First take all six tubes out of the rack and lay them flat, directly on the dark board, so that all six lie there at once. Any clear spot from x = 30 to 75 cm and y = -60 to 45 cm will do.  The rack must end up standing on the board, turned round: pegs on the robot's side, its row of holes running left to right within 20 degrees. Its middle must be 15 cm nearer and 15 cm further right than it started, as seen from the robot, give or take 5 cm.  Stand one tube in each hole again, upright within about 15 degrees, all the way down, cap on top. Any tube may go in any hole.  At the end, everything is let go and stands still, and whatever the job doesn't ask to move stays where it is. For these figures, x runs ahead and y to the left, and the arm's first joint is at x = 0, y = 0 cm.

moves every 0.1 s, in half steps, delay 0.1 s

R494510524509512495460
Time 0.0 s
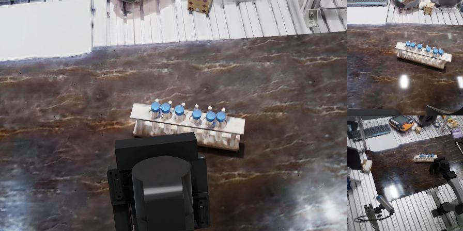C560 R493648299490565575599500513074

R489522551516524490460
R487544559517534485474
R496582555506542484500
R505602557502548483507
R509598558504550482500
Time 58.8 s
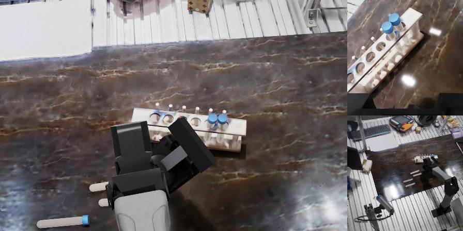C560 R496688328541572556560525424033

R536444519522492444500
R537444521522496442500
R538448519517502441500
R540454518513508441500
R540466518509514442500
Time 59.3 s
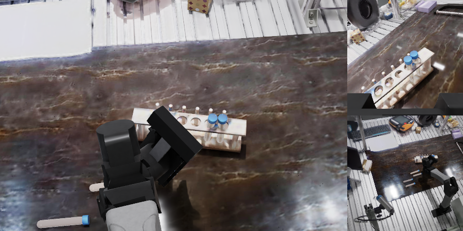C560 R501679336555546570569522431033

R540484512503518443500
R530500496494516456500
R527500493491520459500
R525494500496522462500
R519494501497520466500
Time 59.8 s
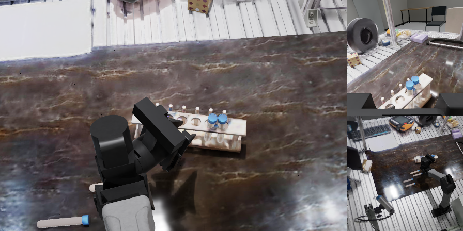C560 R507673344572519567566512426033

R516494500493520473500
R515488500494516479500
R510482508500514485500
R510480508501514487500
R511484510501514487500
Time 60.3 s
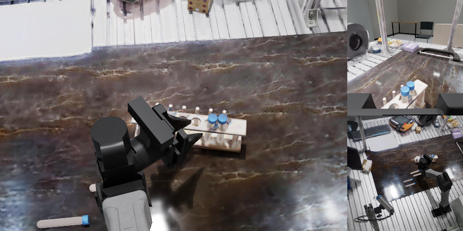C560 R511675345579509560560503420033

R511486510503512489500
R508488506499510490500
R504488501496508493500
R502486499498506494500
R502482501
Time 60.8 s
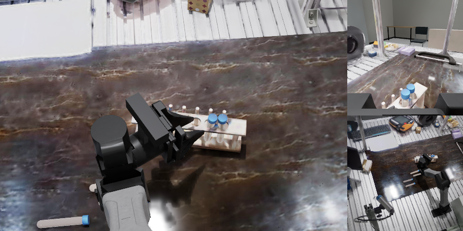C560 R512675346583504556556500417033

R501484502
R501486502
R499488502
R498492501
hold
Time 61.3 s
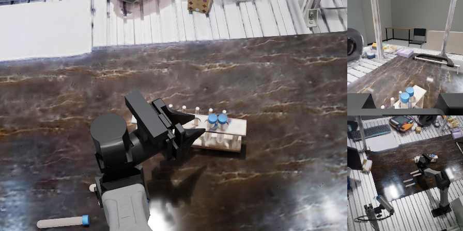C560 R513673347584503554554500416033

hold
hold
R511506510
R521510515
R528514519
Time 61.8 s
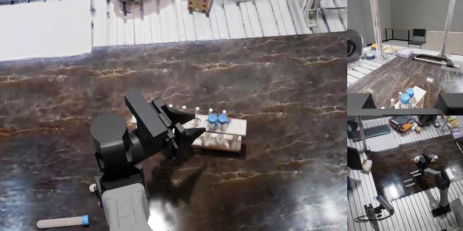C560 R513673347584503554554500416033

R527512516
R525508516
R519504516
R517504518
R519506518
